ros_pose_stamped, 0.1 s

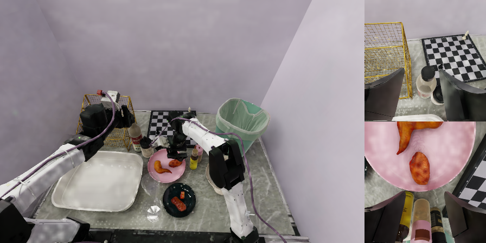R 368 -43 88, -6 32 -95, 95 31 4, 70. L 432 200 295, 97 -14 -17, -14 -99 2, 61. Camera -99 -64 803, 70 0 -71, 3 -100 2
right_pose: {position: {x: 0.3682, y: -0.0432, z: 0.0883}, orientation: {x: -0.578, y: -0.800, z: -0.112, w: 0.120}}
right_gripper: {position: 0.0699}
left_pose: {position: {x: 0.4323, y: 0.2005, z: 0.2949}, orientation: {x: 0.765, y: -0.048, z: 0.640, w: 0.054}}
left_gripper: {position: 0.0611}

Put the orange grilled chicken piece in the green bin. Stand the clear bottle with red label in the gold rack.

right_pose: {position: {x: 0.3583, y: -0.0386, z: 0.0830}, orientation: {x: -0.555, y: -0.814, z: -0.098, w: 0.141}}
right_gripper: {position: 0.0685}
left_pose: {position: {x: 0.4364, y: 0.1918, z: 0.2975}, orientation: {x: 0.763, y: -0.068, z: 0.640, w: 0.058}}
left_gripper: {position: 0.0610}
